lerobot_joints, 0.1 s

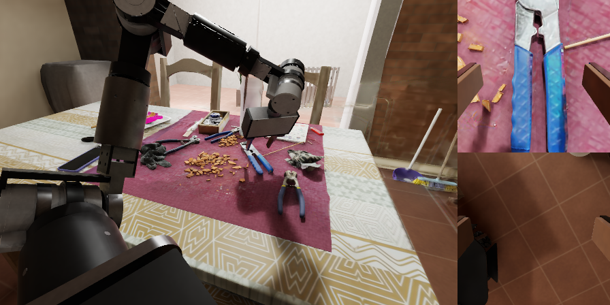R joints 105 60 -66 -114 -26 -78 -148, 333 -530 157, 29 4 -96, 1 -100 -4, 74. L joints -62 72 55 -105 -117 76 -118, 599 475 71, 22 47 -86, 90 -43 0, 67. Torso joints 271. Base. Head 50 28. Camera 105 38 387, 57 68 -46, 77 -64 0
{"right_j1.pos": 105.5, "right_j2.pos": 60.0, "right_j3.pos": -66.1, "right_j4.pos": -114.4, "right_j5.pos": -26.3, "right_j6.pos": -77.7, "right_j7.pos": -147.6, "right_grip.pos": 100, "left_j1.pos": -62.4, "left_j2.pos": 72.1, "left_j3.pos": 55.4, "left_j4.pos": -105.3, "left_j5.pos": -116.6, "left_j6.pos": 76.0, "left_j7.pos": -117.7, "left_grip.pos": 90, "t1.pos": 271.0, "forward.pos": 0.0, "left.pos": 0.0, "turn_left.pos": 0.0, "pan.pos": 50.1, "tilt.pos": 27.9}

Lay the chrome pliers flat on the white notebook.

{"right_j1.pos": 105.5, "right_j2.pos": 60.0, "right_j3.pos": -66.1, "right_j4.pos": -114.4, "right_j5.pos": -26.3, "right_j6.pos": -77.7, "right_j7.pos": -147.6, "right_grip.pos": 100, "left_j1.pos": -62.0, "left_j2.pos": 72.0, "left_j3.pos": 55.6, "left_j4.pos": -105.5, "left_j5.pos": -116.1, "left_j6.pos": 75.5, "left_j7.pos": -117.9, "left_grip.pos": 91, "t1.pos": 271.0, "forward.pos": 0.0, "left.pos": 0.0, "turn_left.pos": 0.0, "pan.pos": 49.9, "tilt.pos": 27.9}
